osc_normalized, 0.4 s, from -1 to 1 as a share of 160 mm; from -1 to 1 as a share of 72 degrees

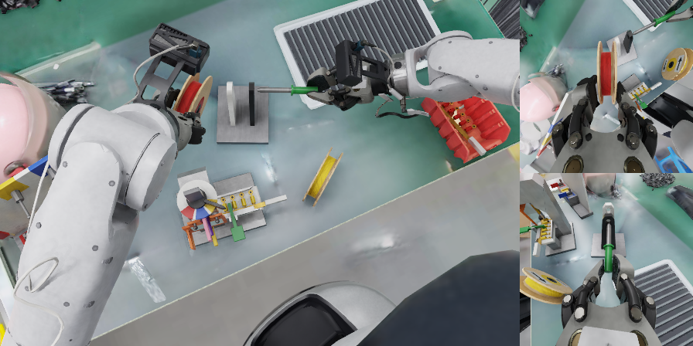R 445 -298 131, 58 72 -38, 78 -63 0, 13. L 492 -64 279, 36 -40 -84, -87 -48 -14, 28. Camera 224 2 891, 20 -16 -97, -62 -78 0

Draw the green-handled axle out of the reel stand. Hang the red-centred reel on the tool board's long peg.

[0.000, 0.000, 0.000, 0.000, 0.000, 0.000, 1.00, -0.152, 0.544, 0.082, 0.015, 0.042, -0.222, 1.00]
